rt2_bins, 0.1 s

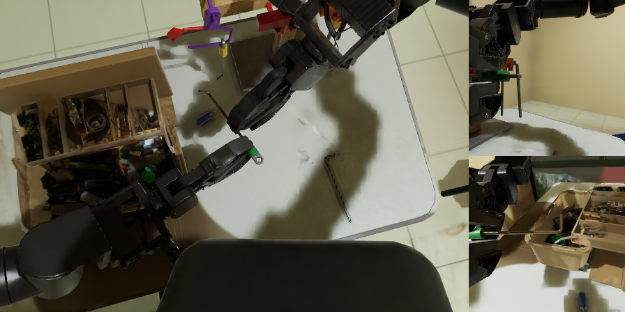R 339 -32 211, -30 70 -65, 19 -62 -76, 19. L 297 -26 203, 37 -93 -9, -9 6 -99, 15. Camera 156 24 780, 23 -5 -97, -23 -97 0

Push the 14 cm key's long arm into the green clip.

0 129 126 130 128 128 128 196 129 131 130 127 129 131 255
